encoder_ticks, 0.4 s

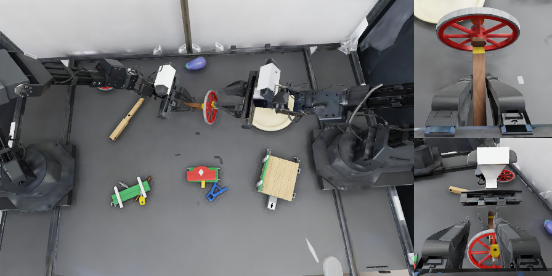R joints -24 -10 56 -14 -31 9, 146 -77 194, 28 92 -26, 96 -28 1, 29. L joints 38 28 24 83 -45 -45, 189 -4 57, -23 -84 -50, -96 27 -1, 14. Camera -162 -30 810, 31 -1 -95, -6 -100 -1
1776,1935,2683,1890,1696,2151,29,2477,2361,2319,2992,1535,1540,14

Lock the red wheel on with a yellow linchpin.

1775,1935,2684,1889,1696,2152,30,2477,2377,2331,2977,1535,1563,0
